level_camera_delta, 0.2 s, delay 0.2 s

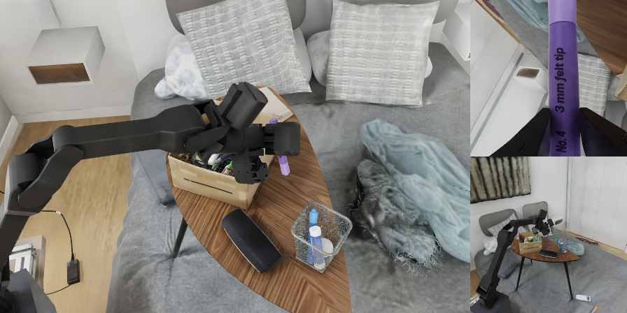R 78 597 609, 62 57 54, -79 43 44, 14. Camera 799, -1 73 68, 100 1 0

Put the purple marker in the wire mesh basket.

R547490385538539519493
